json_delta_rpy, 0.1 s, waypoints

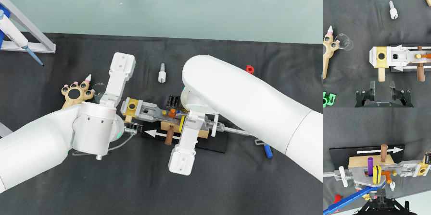R 545 25 142, 28 12 -95, 8 99 15, 0. L 513 162 105, 44 -7 -90, -15 -99 0, 29. Camera 141 45 955, 45 4 -89, 8 -100 0

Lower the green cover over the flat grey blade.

{"right": {"position": {"x": 0.7, "y": 0.3, "z": 18.3}, "rotation": {"roll": 0.1, "pitch": -0.7, "yaw": 0.3}}, "left": {"position": {"x": -4.0, "y": 3.9, "z": 11.4}, "rotation": {"roll": -0.4, "pitch": 0.0, "yaw": 0.2}, "grip": 0.43}}
